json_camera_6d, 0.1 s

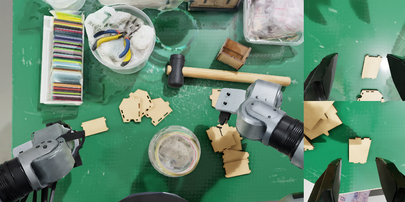R 238 47 701, 26 30 92, 41 -89 18, 40. L -174 93 682, -9 13 99, -35 -93 10, 62. Camera 742, 0 -16 -99
{"right": {"position": [0.238, 0.047, 0.701], "rotation": [-0.877, -0.327, 0.352, 0.407, -0.895, 0.183], "gripper": 0.040}, "left": {"position": [-0.174, 0.093, 0.682], "rotation": [-0.934, 0.334, -0.130, -0.347, -0.933, 0.095], "gripper": 0.062}}

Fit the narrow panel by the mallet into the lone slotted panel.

{"right": {"position": [0.238, 0.046, 0.711], "rotation": [-0.862, -0.369, 0.349, 0.442, -0.883, 0.159], "gripper": 0.040}, "left": {"position": [-0.174, 0.093, 0.682], "rotation": [-0.933, 0.334, -0.130, -0.347, -0.933, 0.095], "gripper": 0.064}}
